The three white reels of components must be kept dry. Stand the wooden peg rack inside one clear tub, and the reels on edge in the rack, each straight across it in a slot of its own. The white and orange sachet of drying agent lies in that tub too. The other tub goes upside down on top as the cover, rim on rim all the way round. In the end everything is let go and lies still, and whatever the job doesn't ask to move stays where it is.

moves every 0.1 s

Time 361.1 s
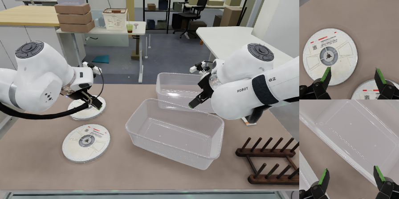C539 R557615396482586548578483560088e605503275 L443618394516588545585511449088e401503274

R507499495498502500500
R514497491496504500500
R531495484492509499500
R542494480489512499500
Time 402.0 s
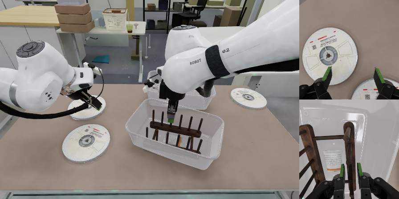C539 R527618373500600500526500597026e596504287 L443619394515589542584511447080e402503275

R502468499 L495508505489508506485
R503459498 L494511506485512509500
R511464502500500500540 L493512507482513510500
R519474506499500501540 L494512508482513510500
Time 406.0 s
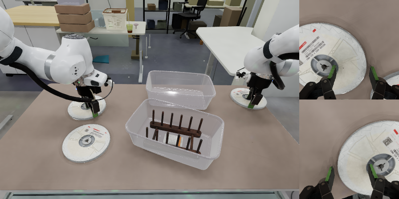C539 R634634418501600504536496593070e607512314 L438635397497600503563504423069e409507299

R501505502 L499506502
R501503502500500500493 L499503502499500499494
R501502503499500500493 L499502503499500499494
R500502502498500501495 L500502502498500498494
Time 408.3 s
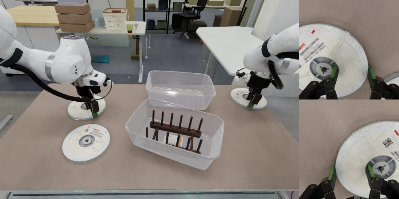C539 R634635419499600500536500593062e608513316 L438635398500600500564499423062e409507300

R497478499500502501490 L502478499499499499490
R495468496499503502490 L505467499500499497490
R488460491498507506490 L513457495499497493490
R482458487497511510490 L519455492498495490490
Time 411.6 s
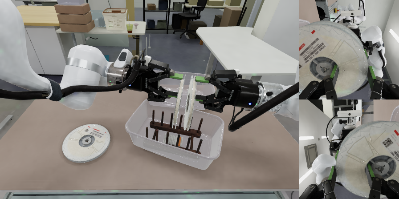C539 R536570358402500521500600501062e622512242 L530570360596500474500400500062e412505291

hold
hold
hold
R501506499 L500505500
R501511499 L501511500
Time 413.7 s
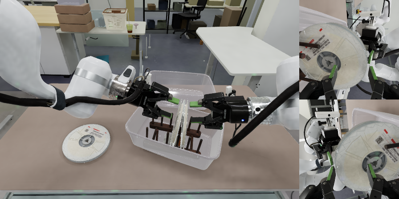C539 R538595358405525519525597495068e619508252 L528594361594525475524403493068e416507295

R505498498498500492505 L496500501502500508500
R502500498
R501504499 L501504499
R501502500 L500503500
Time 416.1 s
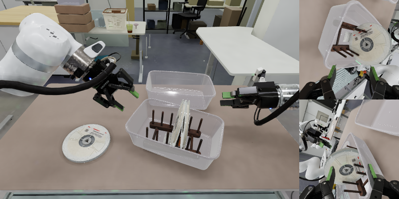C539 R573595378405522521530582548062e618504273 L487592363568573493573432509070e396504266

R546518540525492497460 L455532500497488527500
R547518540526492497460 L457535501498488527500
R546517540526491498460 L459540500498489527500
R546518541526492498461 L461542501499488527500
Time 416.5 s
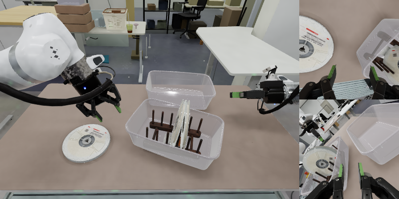C539 R590601392404519519526559576030e614507302 L471606363540592498589461523070e399504261

R538522544526492498470 L468540502499489525500
R531523545526492498479 L474537503499490522500
R518525543524492498488 L482530503499492518500
R510526540522493498500 L488525504500494515500
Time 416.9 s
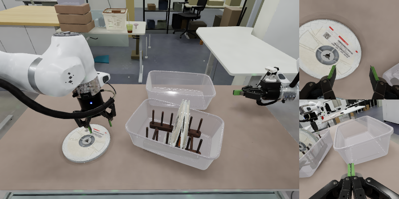C539 R603612412402514514517520596000e614524331 L458623362507600499592494538070e406503268

R501522533517494498500 L496517503501496510500
R499520528514495498500 L499511503501497507500
R498514519510497499500 L500504503501498503500
R498511513506498499500 L501500503
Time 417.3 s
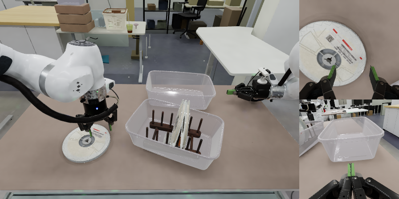C539 R602618422402513512512501599000e616534340 L457628363498600499591502542070e409503272

R500505505 L501499502
R500503502
R501502500
R501503500
R500502500
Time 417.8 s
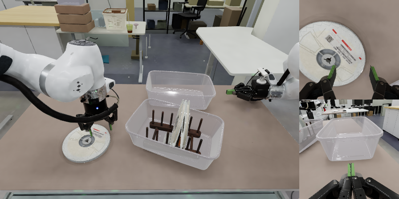C539 R602619423402514511511500599000e616535341 L458628363498600499591502542070e409503272

hold
hold
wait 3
L500508501
L500516501499501501500
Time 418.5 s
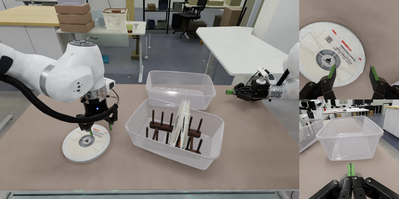C539 R602619423402514511511500599000e616535341 L458628363498600500591502542070e409503272

L500520501
L501517501
L500509500
L498506499
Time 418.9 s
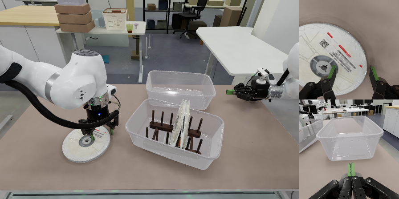C539 R602619423402514511511500599000e616535341 L458635363497600499591503541070e410503278

L498503500500500500493
L499502500500500500493
L500503499501500499495
L500504499501500498500
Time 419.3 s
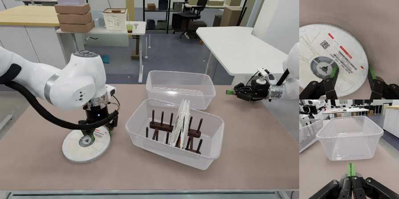C539 R602619423402514511511500599000e616535341 L457636363497600499591503541063e410503278

L500504499501500497500
L499503498
L499504498
L499505498
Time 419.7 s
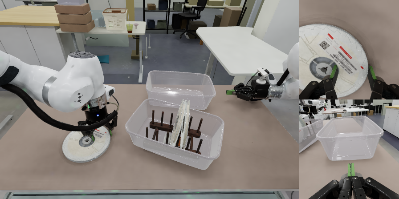C539 R602619423402514511511500599000e616535341 L457636363500600500591500541063e410503277

L499504498500500499460
L499502498500500499460
L500502499500500499460
L500502498
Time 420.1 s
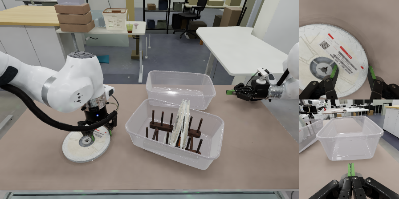C539 R602619423402514511511500599000e616535341 L457636363500600501591500541062e410503277

L500503498
L500503498
L500502498
L500502498
L500502498
L500503498
L500503498
L500496499
L500490499
L502476499499501498490
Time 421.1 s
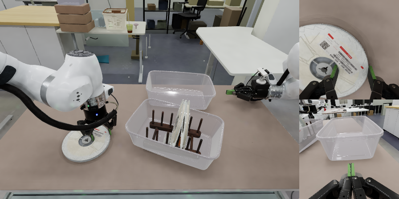C539 R602619423402514511511500599000e616535341 L457633363501600501591499541062e409503275

L504465499500502497490
L510454499500504492490
L515450498500506488490
L520442498500508484490
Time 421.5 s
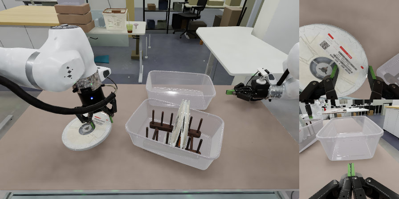C539 R602619423402514511511500599000e616535341 L461617363511599501592489536062e405504265

L521438498500508484490
L524437498500509481490
L526439498500510480490
L532447499500510476490
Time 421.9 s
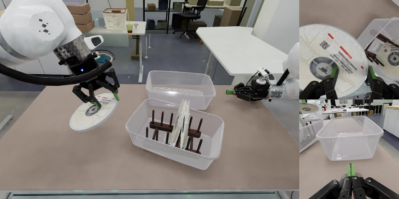C539 R602619423402514511511500599000e616535341 L473589363541591499589460523062e397505257

L538453498501510473490
L542465499501510471490
L542473499501510471490
L543481501501509471490
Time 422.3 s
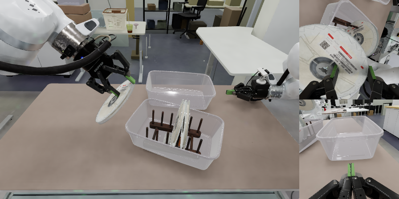C539 R602619423402514511511500599000e616535341 L490575362574567492567427510062e393504262

L544484501502509470490
L544488501502508470490
L544491500501508470490
L540494501501508472490
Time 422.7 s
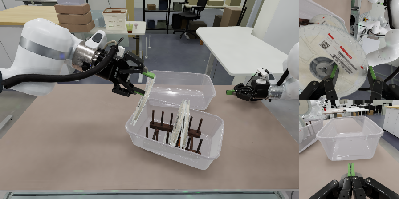C539 R602619423402514511511500599000e616535341 L505571362592535484536407503062e395503273

L537495502501507474490
L530495502501505479490
L525496501501504483490
L516495501501503489490
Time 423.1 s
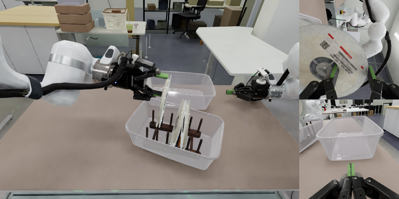C539 R602619423402514511511500599000e616535341 L519571362597505476505400501062e406504288

L510496501501502492490
L504495501501501496490
L502496500
L501496501
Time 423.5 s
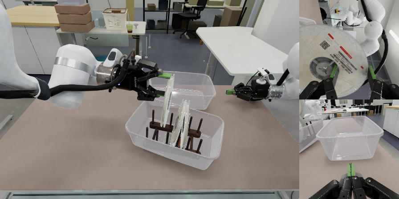C539 R602619423402514511511500599000e616535341 L521571362597500474500400500062e409505290

L501497500
L501497500
L501497500
L500497500
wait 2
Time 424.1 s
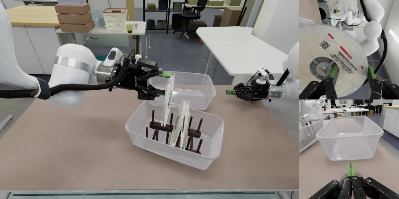C539 R602619423402514511511500599000e616535341 L521570362597500474500400500062e409505291

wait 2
L500506500
L500512500
L500523500
L501529501
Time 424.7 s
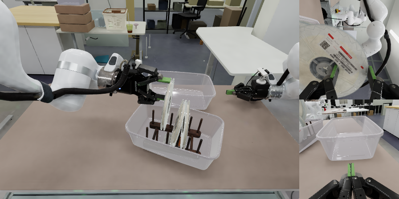C539 R602619423402514511511500599000e616535341 L521576362597500474500400500062e411506293

L500534501
L500535501
L500532500
L500529500
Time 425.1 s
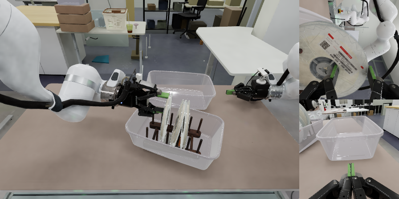C539 R602619423402514511511500599000e616535341 L521590362597500474500400500062e417509300

L500520501
L500513501
L500505501501500501514
L500503500501500503500
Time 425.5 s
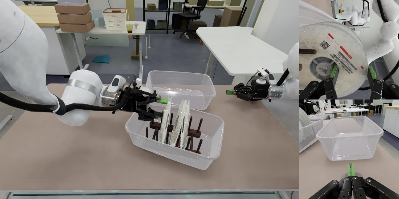C539 R602619423402514511511500599000e616535341 L521595362597500474500400500065e419510302

L499503501502500507500
L498505500502500510496
L497506500503500513489
L497501499504501513490
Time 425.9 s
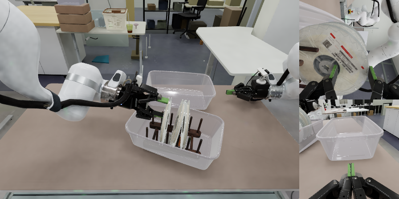C539 R602619423402514511511500599000e616535341 L520595362596514475514401496064e416508298

L494499501504500514506
L494498501503500514506
L496500500502500508500
L499501500501501503500
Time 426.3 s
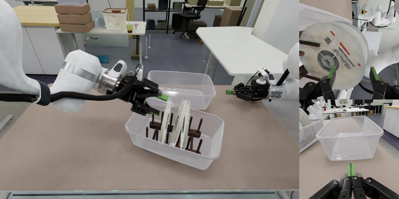C539 R602619423402514511511500599000e616535341 L519594363593529476528404492070e411506292

L500505500
L500504501
L499500501
hold
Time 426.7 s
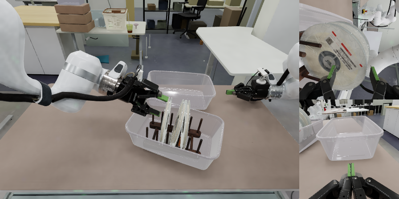C539 R602619423402514511511500599000e616535341 L519594363592529475528404492070e412506293

hold
hold
hold
L495495501
L490490503
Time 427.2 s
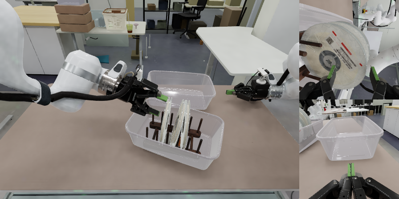C539 R602619423402514511511500599000e616535341 L517593363592529475528404492070e411506292

L481483510503500499494
L474481515506501498494
L472488528513502496500
L474495537519503495500
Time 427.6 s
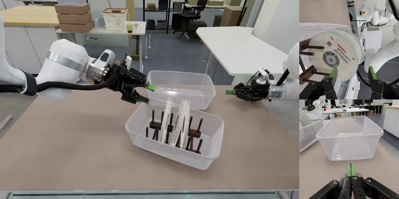C539 R602619423402514511511500599000e616535341 L507587372593529478524406477064e408505292

L476503546523504494500
L475504548525504493500
L474508549525504493500
L475512546525504493500
